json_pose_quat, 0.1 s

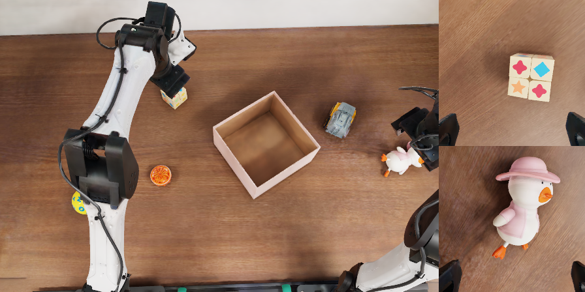R 317 -425 120, 6 -12 -99, -88 -48 0, 83. L 519 153 125, 30 3 -95, -63 -74 -22, 80. Camera 20 16 901, 37 0 -93, -3 -100 -1
{"right": {"position": [0.317, -0.425, 0.120], "rotation": [0.034, 0.857, -0.511, 0.058], "gripper": 0.083}, "left": {"position": [0.519, 0.153, 0.125], "rotation": [0.069, -0.924, 0.351, -0.138], "gripper": 0.080}}

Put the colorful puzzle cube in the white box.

{"right": {"position": [0.315, -0.431, 0.119], "rotation": [0.043, 0.851, -0.521, 0.058], "gripper": 0.082}, "left": {"position": [0.521, 0.146, 0.125], "rotation": [0.066, -0.921, 0.355, -0.145], "gripper": 0.079}}
